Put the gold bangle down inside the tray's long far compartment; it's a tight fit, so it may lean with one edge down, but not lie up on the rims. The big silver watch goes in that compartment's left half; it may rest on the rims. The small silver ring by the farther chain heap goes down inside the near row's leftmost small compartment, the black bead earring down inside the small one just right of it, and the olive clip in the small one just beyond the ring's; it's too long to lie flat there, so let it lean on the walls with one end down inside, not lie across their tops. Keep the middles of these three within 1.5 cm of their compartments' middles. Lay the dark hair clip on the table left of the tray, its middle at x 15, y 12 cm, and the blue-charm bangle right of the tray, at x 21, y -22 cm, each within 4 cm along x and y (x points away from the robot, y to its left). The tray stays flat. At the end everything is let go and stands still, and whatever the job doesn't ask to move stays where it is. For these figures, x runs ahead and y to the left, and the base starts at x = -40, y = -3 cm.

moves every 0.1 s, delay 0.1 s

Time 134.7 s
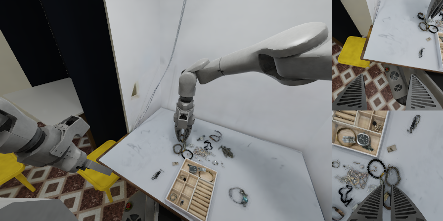C532 R523636384500600499402500520018e572527325 L436616327515591539593500463119e374523235 E500533

R505500511499495501500
R504503507500496500500
R502505505
R499504504500498501500
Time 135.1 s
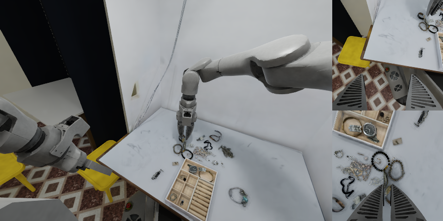C532 R526637388501600499401501515018e569532325 L436616327515591539593500463119e374523235 E500533

R499503504
R499503503
R499504503499498501500
R499503503e484513499
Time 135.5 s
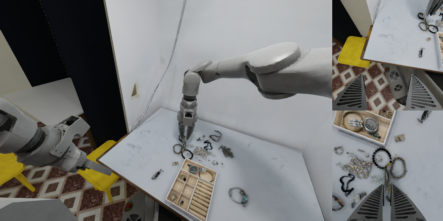C532 R527639390500600499401500513018e566536325 L436616327515591539593500463119e374523235 E500533

R498503500e491506499
R496500500
R496500499
R497500498
